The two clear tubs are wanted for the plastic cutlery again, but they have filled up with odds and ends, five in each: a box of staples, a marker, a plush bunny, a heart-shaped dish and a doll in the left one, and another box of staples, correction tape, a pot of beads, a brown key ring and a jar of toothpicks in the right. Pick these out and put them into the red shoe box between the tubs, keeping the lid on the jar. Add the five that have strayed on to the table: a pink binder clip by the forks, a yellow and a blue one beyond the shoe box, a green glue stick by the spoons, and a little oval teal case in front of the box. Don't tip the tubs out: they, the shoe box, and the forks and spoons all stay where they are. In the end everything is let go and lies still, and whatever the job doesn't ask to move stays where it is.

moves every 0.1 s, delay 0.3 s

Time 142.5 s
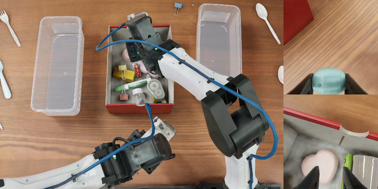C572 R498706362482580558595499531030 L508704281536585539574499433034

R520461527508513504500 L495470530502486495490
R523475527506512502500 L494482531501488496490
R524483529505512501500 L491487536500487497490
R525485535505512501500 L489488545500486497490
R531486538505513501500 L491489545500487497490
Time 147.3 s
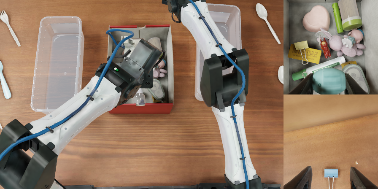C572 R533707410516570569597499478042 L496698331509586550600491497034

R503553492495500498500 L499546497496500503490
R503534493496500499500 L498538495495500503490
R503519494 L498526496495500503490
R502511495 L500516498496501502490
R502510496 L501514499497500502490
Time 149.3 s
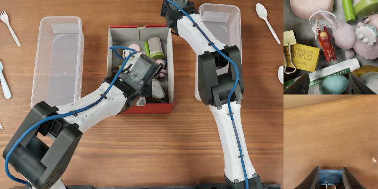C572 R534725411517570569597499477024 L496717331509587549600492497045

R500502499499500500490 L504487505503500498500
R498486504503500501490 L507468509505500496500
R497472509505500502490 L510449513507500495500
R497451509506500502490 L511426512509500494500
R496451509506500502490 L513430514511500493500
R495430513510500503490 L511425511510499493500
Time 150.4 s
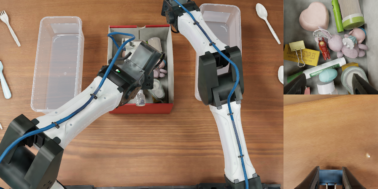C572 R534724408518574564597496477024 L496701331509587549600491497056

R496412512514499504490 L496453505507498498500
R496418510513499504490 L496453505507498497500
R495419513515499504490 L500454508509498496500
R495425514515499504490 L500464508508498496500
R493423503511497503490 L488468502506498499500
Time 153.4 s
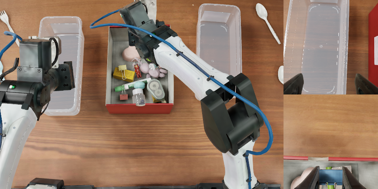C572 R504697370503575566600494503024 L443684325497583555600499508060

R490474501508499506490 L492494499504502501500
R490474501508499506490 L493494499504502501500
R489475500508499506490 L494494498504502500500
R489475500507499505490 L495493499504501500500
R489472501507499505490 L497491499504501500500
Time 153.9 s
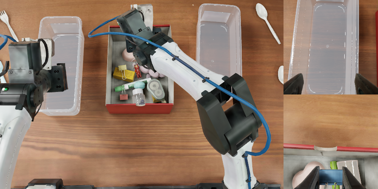C572 R502702367501576565600493505024 L438686325496583556600500507060

R490472503507499506490 L499492500504501501500
R491474504507499505490 L499493499504501501500
R492474503507499505490 L499493499504501501500
R491473503507499505490 L499491499504501501500
R492473503507499505490 L499489500504501500500
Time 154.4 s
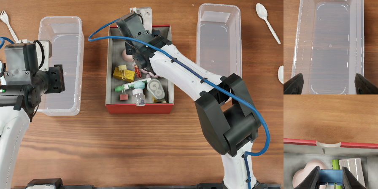C572 R501703366501575566600494506024 L436687325496583556600500507060

R491471504507499505490 L499489500504501500500
R491471504507499505490 L500489500504501500500
R491471504507499505490 L501489500504501500500
R492472503506499505490 L500491500503500500500
R494476502505499504490 L500495500
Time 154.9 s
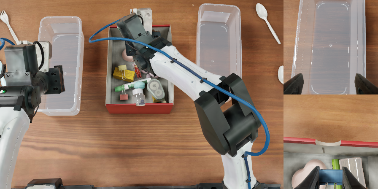C572 R501704366501575566600494506024 L436687325496583556600501506060

R497483502504500503490 L500497501
R498493502 L500498501
L500498501
L500498501
L500498501
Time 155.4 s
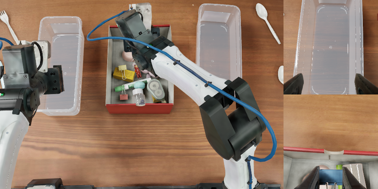C572 R499697367497571570600498507024 L436686324496581558600500506060

L500498501
L500498501
L500498501
L500498501
L500498501
L500498501
L500498501
L500498501
L500498501
L500498501
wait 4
R500512500
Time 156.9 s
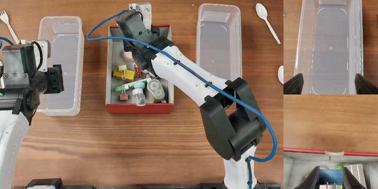C572 R499697367497571571600498507024 L436685325496581558600500506060

R500523501
R503538498498500498490
R506553494495500496490
R507558493493500495490
R507555494494500496490
R507539494495500497490
R508528493495500497490
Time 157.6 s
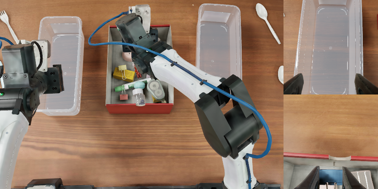C572 R498702369495568573600501507024 L436685325496581558600500506060

R507519495496500497490
R506517495497500498490
R506517495497500498490
R507517495496500497490
R506524496496500498490
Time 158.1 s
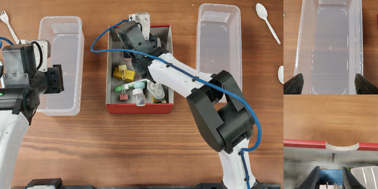C572 R498710368495569572600500507024 L436685325496581558600500506060

R505529498497500498490
R503524498
R502513498
R501503500500500500514
R500499501501500501513
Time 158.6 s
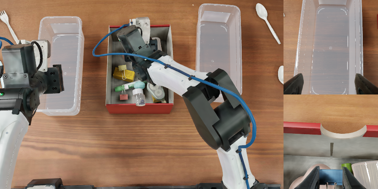C572 R499717367497571571600498507024 L436685325496581558600500506060

R501499501501500501511
hold
hold
hold
hold
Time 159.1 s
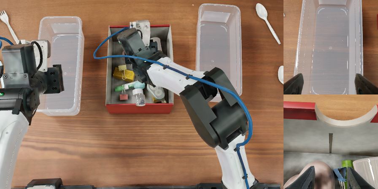C572 R499719367497571570600498507036 L436685325496581558600500506060

hold
R499491503501500501500
R496483505503500502500
R493463509505500504500
R490444513507500506500
R491422512507500506500
R490425512508500507500
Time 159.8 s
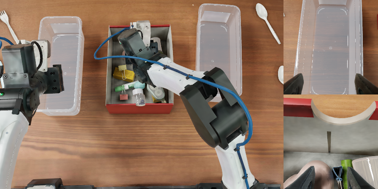C572 R499719367497571570600498507036 L436685325496581558600500506060

R493419509508500507500
R498421504505500505524
R502416501503500504524
R499427505506500506511
R507438499505500506500
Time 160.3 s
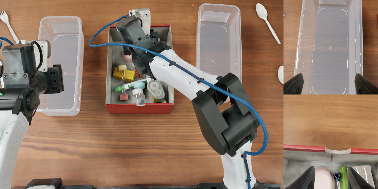C572 R499703368497571570600498507042 L436685325496581558600500506060

R518455489500500502500
R527462485498500501500
R531461485
R534468482501499502500
R537480479
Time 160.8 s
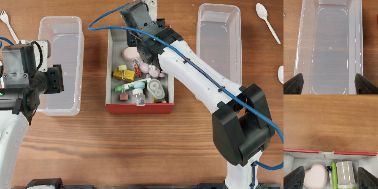C572 R503688365497573568600498506059 L436685325496581558600500506060

R537489479498498500500
R537492479
R535491480499498501500
R534491479
R533490480500498501500
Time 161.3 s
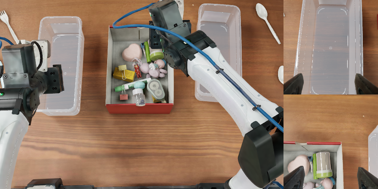C572 R518680359498574567600499504059 L436685325496581558600500506060

R534491480
R534491481500497501500
R534493481499497500500
R532495481499496500500
R532499479497496500500
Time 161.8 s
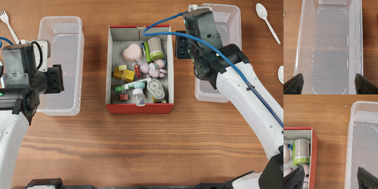C572 R535680352499576565600499503059 L436685325496581558600500506060

R519499484498496500500
R516499487498496500500
R515501487498496500500
R518502486497497500500
R511499489498496500500
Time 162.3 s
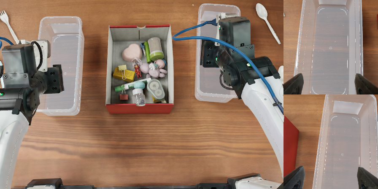C572 R551681345501578563600498501059 L436685325496581558600500506060

R507499491499496501500
R505500492499497501500
R506501492498498501500
R505500492
R505500492
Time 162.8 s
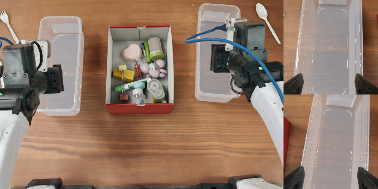C572 R558683342501580560600497503059 L436685325496581558600500506060

R504500492499498501500
R502497495
R500498496
R499500495499498501500
R499499495
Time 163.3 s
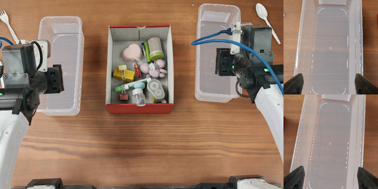C572 R562685340501582558600497503059 L436685325496581558600500506060

R499497497
R498497497
R498497497
R498497497
R498497497
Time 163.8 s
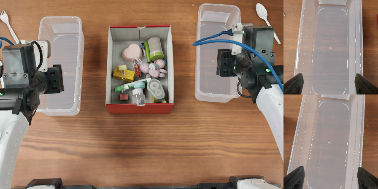C572 R562686340500582557600497504059 L436685325496581558600500506060

R498496498
R498496499
R499496499
R499497500
hold
hold
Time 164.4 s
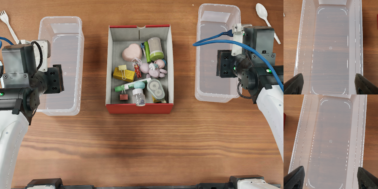C572 R562686339499582557600498505059 L436685325496581558600500506060

hold
hold
hold
hold
hold
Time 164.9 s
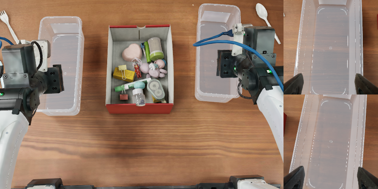C572 R562685339499582557600498505059 L436685325496581558600500506060

hold
hold
hold
hold
hold
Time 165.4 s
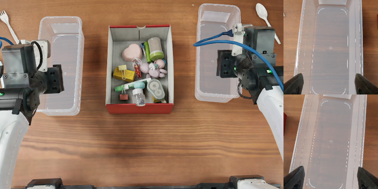C572 R562685339499582557600498505059 L436685325496581558600500506060

hold
hold
hold
hold
hold
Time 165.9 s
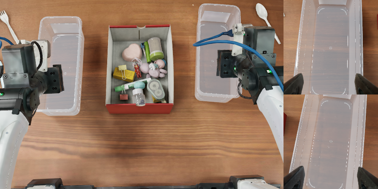C572 R562685339499582557600498505059 L436685325496581558600500506060

done
